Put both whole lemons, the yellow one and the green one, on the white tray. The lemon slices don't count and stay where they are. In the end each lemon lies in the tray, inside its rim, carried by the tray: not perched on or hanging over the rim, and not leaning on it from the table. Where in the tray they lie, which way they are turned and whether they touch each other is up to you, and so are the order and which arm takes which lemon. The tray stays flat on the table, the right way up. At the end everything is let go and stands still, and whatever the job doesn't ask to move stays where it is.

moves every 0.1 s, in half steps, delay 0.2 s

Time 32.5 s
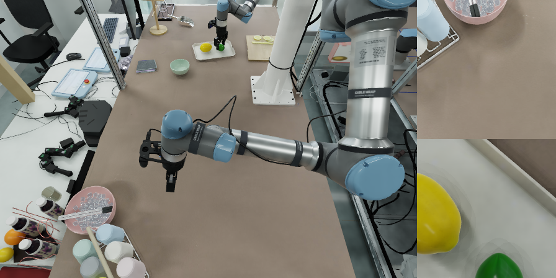C555 R519746637499600500561501579077 L461683335482598500501501600087

R500460502
R500460502
R500460502
R500470502
R500478502
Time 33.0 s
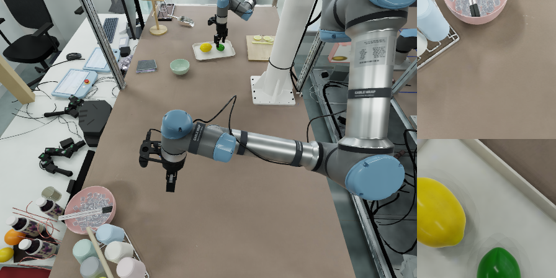C555 R519740637499600500561501579077 L461683335482598500501501600087

R500488502
R500494502
R500496502
hold
hold
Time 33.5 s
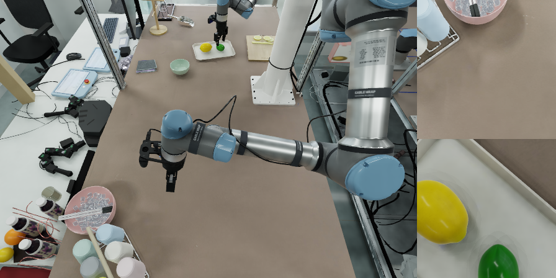C555 R518737637499600500561501579077 L461683335482598500501501600087

R496466539
R492390611502500500500
R502318673
R504334654
R517338639
R518390591
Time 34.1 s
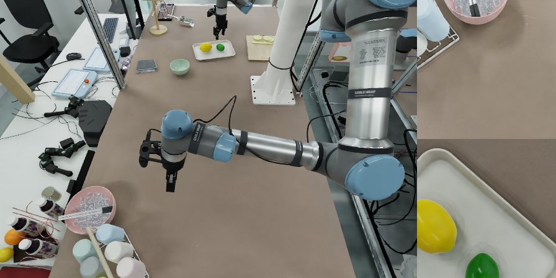C555 R517723651500600501561500579077 L461683335482598500501501600087

R515430555
R509462529
R505482514
R503492506
hold
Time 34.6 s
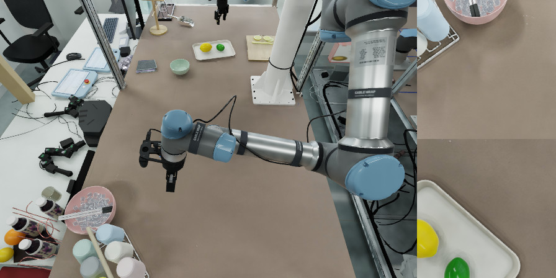C555 R520710662500600501561500579077 L461683335482598500501501600087

hold
R500504498
R498504498
R498504498
R498504498
R498504498
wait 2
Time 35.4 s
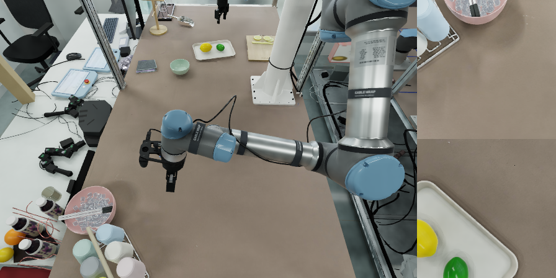C555 R520710663500600501561500579077 L461683335482598500501501600087

hold
hold
hold
hold
hold
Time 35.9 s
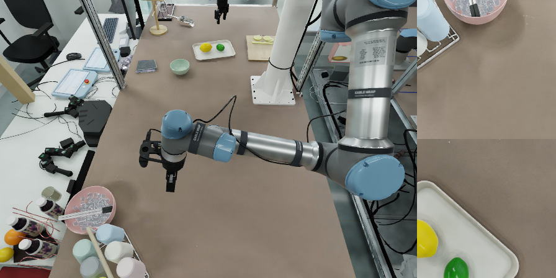C555 R520710662500600501561500579077 L461683335482598500501501600087

hold
hold
hold
hold
hold
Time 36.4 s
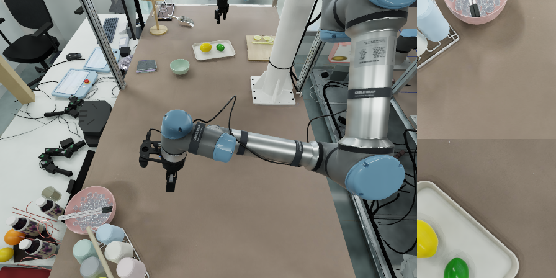C555 R520710662500600501561500579077 L461683335482598500501501600087

hold
hold
hold
